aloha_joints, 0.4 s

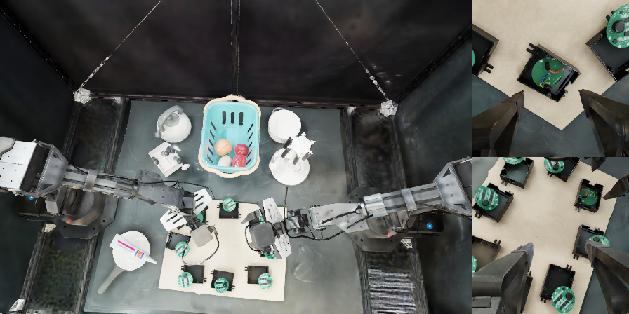R joints 11 -10 41 -4 15 -10, -75 -59 155, -13 70 -71, 92 35 18, 54. L joints -3 7 27 -2 54 51, -20 112 69, -4 -6 -100, -61 79 -2, 57. Camera -149 -20 959, 34 1 -94, 4 -100 1
[-0.052, 0.116, 0.473, -0.028, 0.939, 0.887, 0.90, 0.195, -0.180, 0.711, -0.072, 0.258, -0.179, 0.86]

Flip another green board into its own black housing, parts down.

[-0.054, -0.098, 0.503, 0.024, 0.938, 0.936, 0.91, 0.196, -0.156, 0.680, -0.080, 0.285, -0.174, 0.85]
